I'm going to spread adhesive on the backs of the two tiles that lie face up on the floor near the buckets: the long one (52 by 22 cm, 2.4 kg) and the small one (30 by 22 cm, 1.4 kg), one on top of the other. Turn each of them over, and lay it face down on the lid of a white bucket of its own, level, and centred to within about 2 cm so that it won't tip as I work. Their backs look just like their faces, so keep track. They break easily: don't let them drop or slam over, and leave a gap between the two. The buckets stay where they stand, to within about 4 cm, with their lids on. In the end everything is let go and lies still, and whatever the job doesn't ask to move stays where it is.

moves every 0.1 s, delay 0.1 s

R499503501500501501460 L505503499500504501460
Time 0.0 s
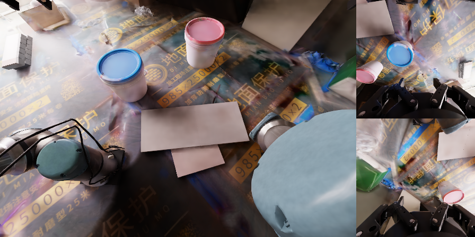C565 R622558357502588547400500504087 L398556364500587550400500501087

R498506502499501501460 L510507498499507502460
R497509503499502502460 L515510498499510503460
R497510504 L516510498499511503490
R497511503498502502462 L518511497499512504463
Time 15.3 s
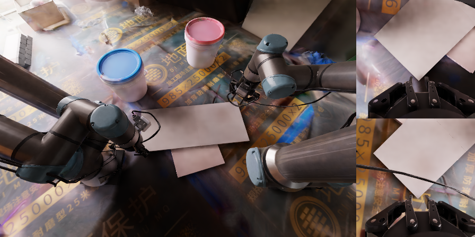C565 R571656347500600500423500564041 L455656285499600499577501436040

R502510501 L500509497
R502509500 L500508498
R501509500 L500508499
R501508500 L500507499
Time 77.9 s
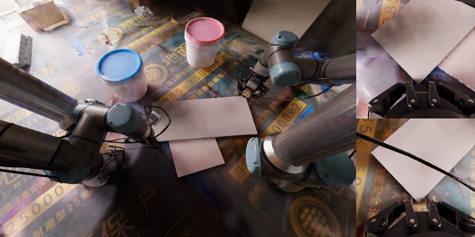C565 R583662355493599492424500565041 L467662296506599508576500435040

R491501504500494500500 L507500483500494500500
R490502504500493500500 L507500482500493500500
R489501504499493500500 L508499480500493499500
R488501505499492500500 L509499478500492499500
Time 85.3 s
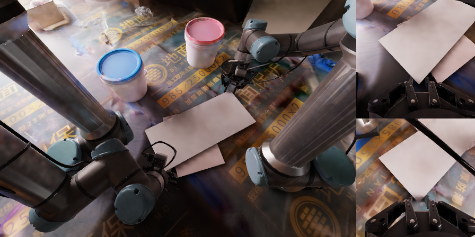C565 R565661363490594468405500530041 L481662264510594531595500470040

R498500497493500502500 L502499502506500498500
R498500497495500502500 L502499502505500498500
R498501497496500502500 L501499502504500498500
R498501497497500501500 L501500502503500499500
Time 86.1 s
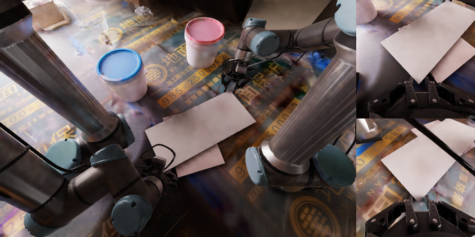C565 R565661363489592463405501530041 L481661264511592536595500470040

R498501497 L501500502
R498501497 L501500502
R498501497 L501500502
R498501497 L501500502
R498501497 L501500502
R498501497 L501500502
R498501497 L501500502
R499501498 L501500501
R499501499500500501500 L501499500500500500500
R500501500
R500501501501500500500 L500499499499500500500
hold
R501502501507500498500 L500500499493500502500
R501502501512500497500 L499501499487500504500
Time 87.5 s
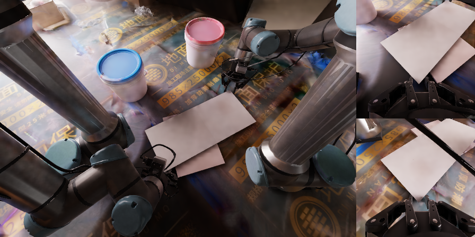C565 R565661364489592463405500530041 L482661264511593536595500469040

R501502501519500495500 L499503498480500506500
R501503501524500493500 L499503499475500507500
R500503501526500492500 L499504499474500507500
R500503501526500492500 L499504499474500507500
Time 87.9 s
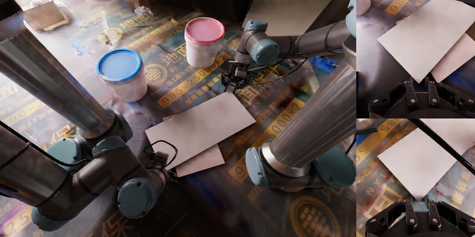C565 R565662364493597476405500530041 L481662264507597523595500470040

R500503501521500494500 L499504499480500506500
R500503500515500496500 L499504500485500504500
R500504500509500498500 L500504500491500502500
R500504499505500499500 L500503500495500501500
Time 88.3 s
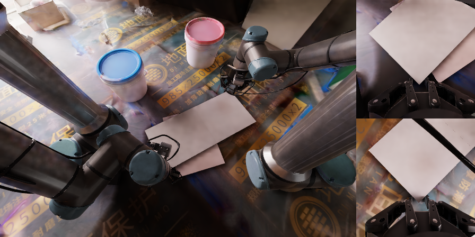C565 R565663365499600495405500530041 L481663263501600504595500470040

R500503499 L500503500
R500502499 L500502500
hold
hold
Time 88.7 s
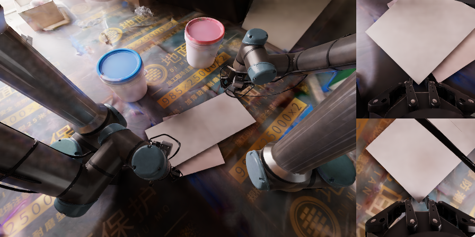C565 R565663365499600497405500530041 L481663263501600502595500470040

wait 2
L498501501
L498501501
L498501501
L498501501
L498501501
L498501501
L498501501
R500500498 L499500501
R499500498 L499499502
R499500498 L499499502
R499500498 L499499502
hold
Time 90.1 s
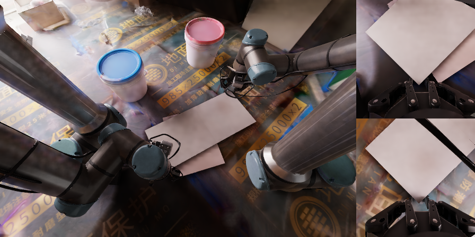C565 R565663365499600498405500530041 L481663263501600502595500470040

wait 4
R500499500
R500499499 L500500501
R500500498
R499501498 L501500501
R499501497
R499501498
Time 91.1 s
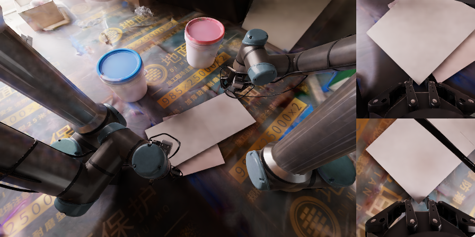C565 R565663364499600498405500530041 L481663264501600502595500470040

R499502497499500500500 L501500501
R498502496 L501500502501500499500
R498502495498500501500 L502500502
R498502495 L502500502
R498502495 L502500502
R498502496 L502500502
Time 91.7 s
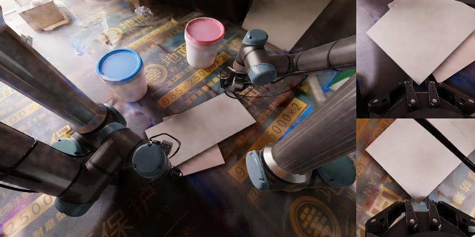C565 R565663364499600498405500530041 L481663264500600502595500470040

R498502496 L502500502
R498502496 L502500502
R498502496 L501500502
R498502496 L501500502
R498502496 L501500502
R497502496 L501500502
R497502496 L502500502
R497502496 L502500502
R497502496 L502500502
R498502496 L502500502
R497502496 L502500502
R497503495 L502500502
R497503495 L502500503
R497503495 L502500503
R497503495 L502500503502500499500
R497502495497500501500 L502500503503500499500
R497502495496500501500 L502500503504500499500
R496502495495500501500 L502499503505500499500
R496502495494500502500 L503499503506500498500
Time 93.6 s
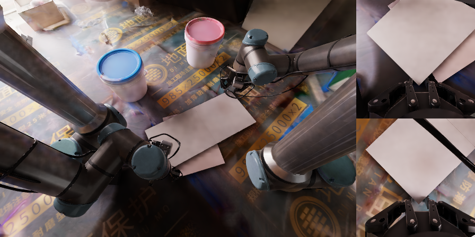C565 R565663364499600496405500530041 L481663264501600503595500469041

R496501496493500502500 L503499503506499498500
R496501496493500502500 L503498503507499497500
R496500495493500503500 L503498503507500497500
R497500496493500503500 L503498503507500497500
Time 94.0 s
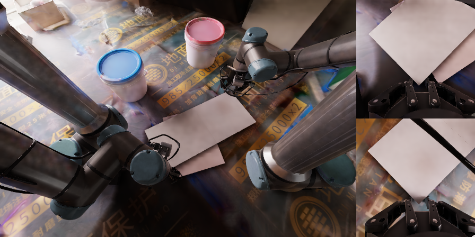C565 R565663363498600492405501530041 L481663264501600507595501470041

R497500496492500503500 L503499503508500497500
R497500496492500503500 L503499504508500497500
R497500496492500503500 L503499504508500497500
R497500496492500503500 L502499504508500497500
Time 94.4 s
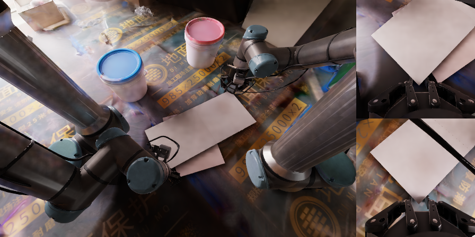C565 R565663363496599487405500530041 L481662264503599512595501470041

R497500496491500503500 L502499504509500497500
R497500496491500503500 L502499504509500496500
R497500496490500503500 L502498504510500496500
R497500496490500503500 L502498504510500496500
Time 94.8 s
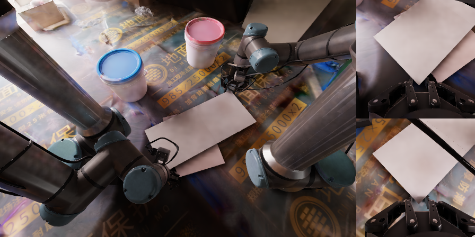C565 R565662363494598481405500530041 L481662264505598518595501470041

R497500496490500504500 L502498504510500496500
R497500496489500504500 L502499504510500496500
R497500496489500504500 L502499504511500496500
R497500496488500504500 L503499504511500496500
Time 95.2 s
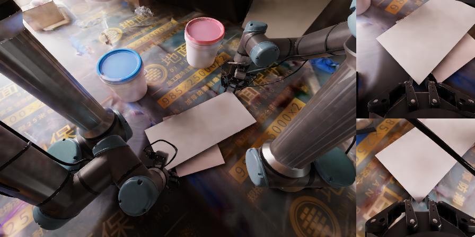C565 R565662363492596474405500530041 L481662264507596526595501470041

R497499496488500504500 L503498504512500496500
R497499496488500504500 L503498504512500496500
R497499496488500504500 L503498504512500496500
R497499496488500504500 L503498504512500496500
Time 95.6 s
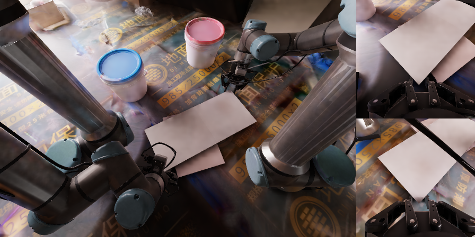C565 R565662363489593465405500530041 L481662265510594534595501470041

R497499496489500504500 L503498504511501496500
R497500496491500503500 L503498503509501496500
R497500496493500503500 L503498503507501497500
R497500496495500502500 L502499503505500498500
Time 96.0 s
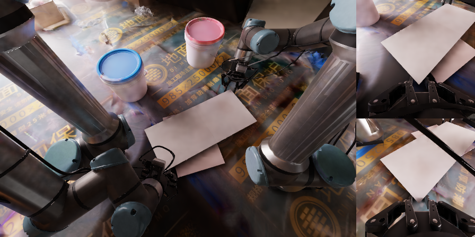C565 R565662363487590458405500530041 L481662265512590541595501470041

R497500496496500501500 L502499503503500498500
R497500496 L502499503
R497501496 L502499503
R497501496 L502499503
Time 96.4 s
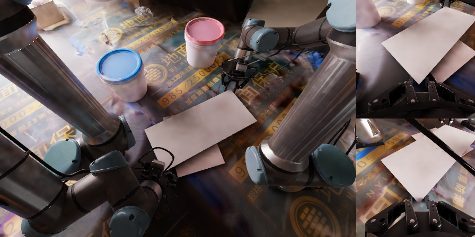C565 R565662363486589456405500530041 L481662265513589543595500470041

R497501496 L502499503
R498501496 L502499503
R498500496 L502499503
R498500496 L502499503
R498500496 L502499503
R498500496 L502500503
R498500496 L502500503
R498500497 L502500503
R498500496 L502500503
R497500497 L502499503503501499500
R497500497498500501500 L502499503504501499500
R498500497497500501500 L502499504505501498500
R497500496496500502500 L502499503507500498500
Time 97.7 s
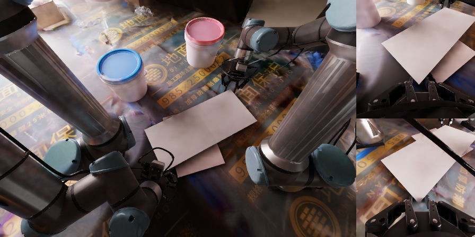C565 R565661363486588455405501530041 L481662265514589544595500470041

R497500496496500502500 L503499503508500497500
R497500496495500502500 L502499503509500497500
R498500496495500502500 L502499503509500497500
R498499496494500502500 L502498504510501497500
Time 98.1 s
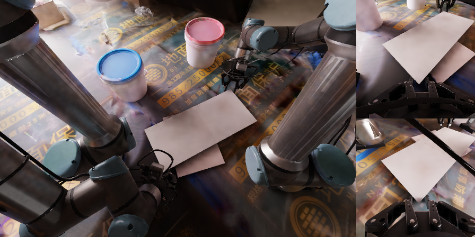C565 R565661363486587453405500530041 L481662265515586550596501470041

R498499497494500502500 L503498504510501497500
R498499497494500502500 L503498504510501496500
R498499497494500502500 L503498504510501496500
R497499497494501502500 L503498504510500496500
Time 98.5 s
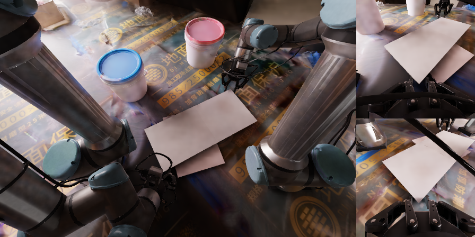C565 R565661362485585450405501530041 L481661265517582555595501470041

R497499497494501502500 L502498504511500496500
R497499497494501502500 L502498505511500497500
R498499497494500502500 L503498505510501497500
R498500497495500502500 L503498505510501497500
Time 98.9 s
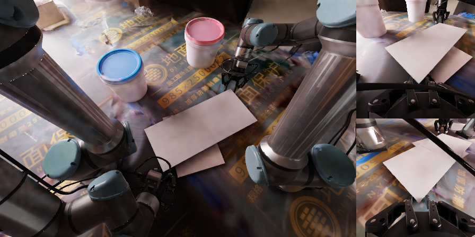C565 R565661362484583447405501530041 L482661266519577561596500471041

R498500497495500502500 L503498505509501497500
R498500497496500502500 L503498504508501497500
R497500496496500502500 L502499504507501498500
R497500496497500501500 L502499504505501498500
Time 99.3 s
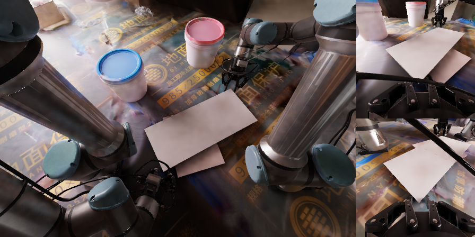C565 R565661363483581444405500530041 L482661266520572566596500470041

R497500496497500501500 L502499504503501499500
R497500496 L502499504
R497500497 L502499503
R497500497 L502499503
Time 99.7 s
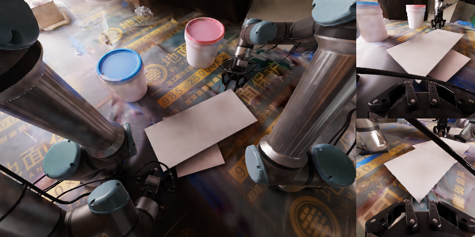C565 R565661363483580443405500530041 L482661266521571567595500470041

R497500497 L502499503
R497500497 L502499503
R497500496 L502499503
R497500496 L502499503
R497500496 L502499503
R497500496 L502499503
R497500496 L502499503
R497500497 L502499503
R497500496 L502499503
R497500496 L502499503
R497500496 L502499503
R497500496497501501500 L502499503
R497499496495501502500 L502499503
R497499496492501503500 L502499503
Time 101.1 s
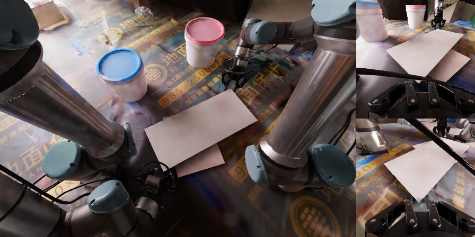C565 R565661363483580443405500530041 L482661266521571568595500470041

R497499496490500503500 L502498503
R497499495488500504500 L502498503
R497500495488500504500 L502498503
R497499495487500504500 L502498503
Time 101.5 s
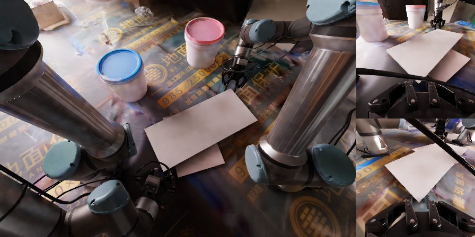C565 R565661362481575437405500530041 L482661267521571568595500470041

R497499495487500504500 L502498503
R500500500500500500500 L500500500500500500500
R500500500500500500500
R501500501
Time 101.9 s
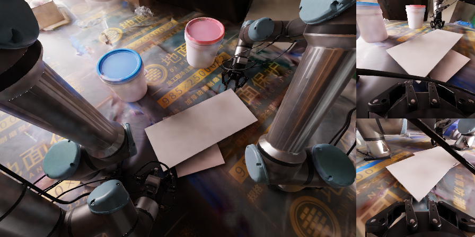C565 R565661362479571433404500530041 L482661267521571568595500470041

R502500506 L499501499
R502499506
R501499505
R501499504
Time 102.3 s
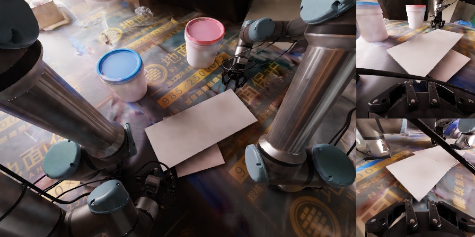C565 R565661363480572434405500530041 L482661266521571567595500470040

R501500502
hold
hold
hold
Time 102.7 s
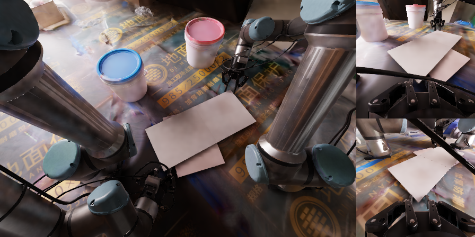C565 R565661363480572434404500530041 L482661266521571567595500470040

hold
R500500502 L499499499
R500499503 L499499498
R500499504 L499499497
R500499504 L499498496
R500500503507500498500 L499499496493500502500
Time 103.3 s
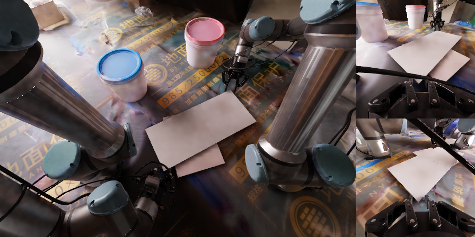C565 R565660364480572434405500530041 L482661266521570568595500470040

R500501503513500496500 L499501496486500504500
R501503503520500494500 L499502497479500506500
R501503502524500493500 L499503498475500507500
R501503502526500492500 L499503498473500508500
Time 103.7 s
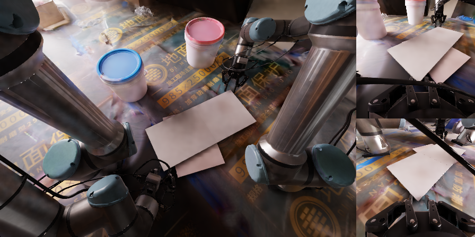C565 R565661364482578440405500530041 L481661265519577561595500470040

R501503502527500492500 L500502498472500508500
R501503502528500492500 L500502498471500508500
R501503502528500492500 L500502498471500508500
R501503502528500492500 L500502498471500508500
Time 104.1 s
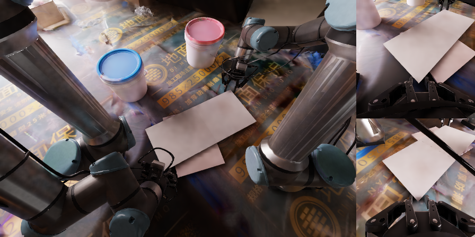C565 R565662365488590459405500530041 L481662265512590542595501470040

R501502502528500492500 L500501498471500508500
R501502502528500492500 L501501497471500507500
R500502502528501492500 L501501497471500507500
R500502501522501494500 L501501498477501505500
